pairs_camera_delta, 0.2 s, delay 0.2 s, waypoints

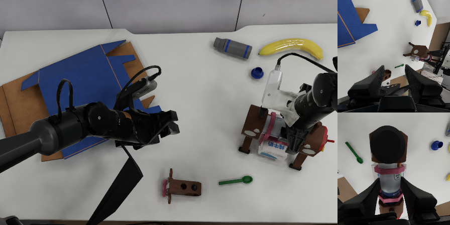R 278 37 769, -6 35 94, 34 -87 35, 49. L -10 47 743, 60 15 78, 76 -40 -51, 53. Camera 851, -5 -40 -92

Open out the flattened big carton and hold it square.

R: position x=+0 y=+5 z=+7 rotation rx=-1.4 ry=+0.6 rz=+0.8 grip=-44 | L: position x=-6 y=-4 z=+1 rotation rx=-7.0 ry=-0.7 rz=-10.3 grip=+1
